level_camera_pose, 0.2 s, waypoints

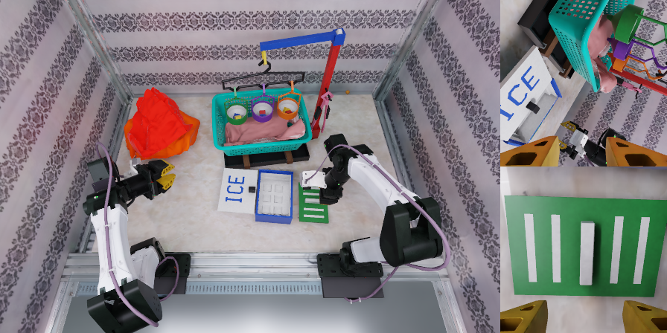R 228 850 382, -17 99 2, 5 -1 100, 43. L -244 711 392, 68 39 62, 6 -88 48, 26. Camera 945, -1 87 50, 100 2 0
R557713346483599502505499600043 L439678348568539562506412548026

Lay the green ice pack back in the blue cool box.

R555721346483599502507499600042
